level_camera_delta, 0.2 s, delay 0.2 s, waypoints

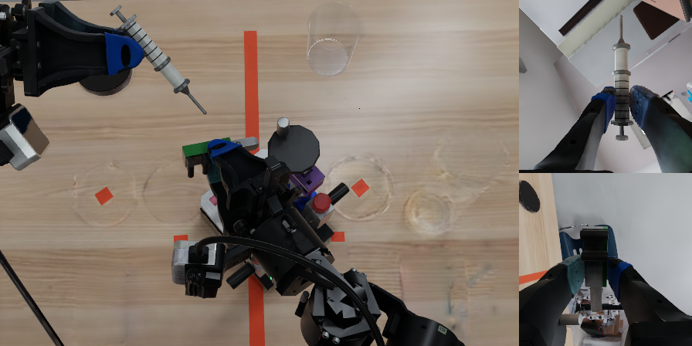R -45 553 197, -56 18 81, 11 -95 29, 18. L -95 417 232, 99 13 -1, -10 78 62, 12. Camera 816, 0 95 30, 100 0 0

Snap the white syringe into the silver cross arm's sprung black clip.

R500500501500500501482 L512505482515513528488
